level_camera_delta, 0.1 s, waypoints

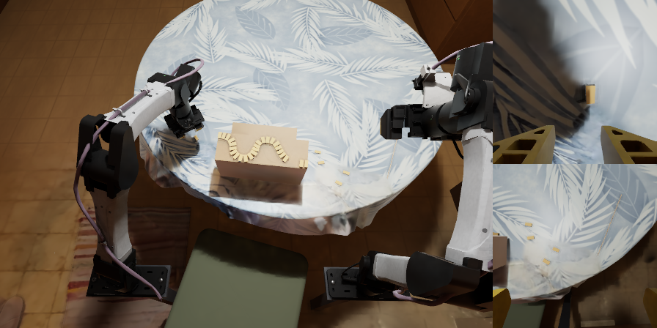R 341 528 379, 3 87 50, 100 -2 -3, 94. L -200 776 552, -3 98 17, 88 -5 46, 30. Camera 841, -2 87 49, 100 2 0

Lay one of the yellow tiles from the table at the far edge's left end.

R500500500 L507510513504500501499
